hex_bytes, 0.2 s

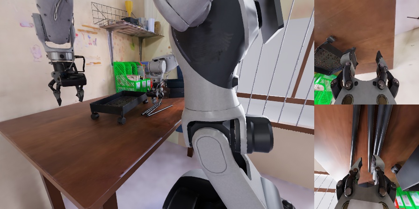R -2 275 864, 0 100 -1, -92 0 38, 27. L -335 146 485, 0 100 0, -79 0 -62, 56. Camera 317, 0 31 95, 100 0 0

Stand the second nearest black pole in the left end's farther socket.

7F981487C7FA804805C66800800800800800800898
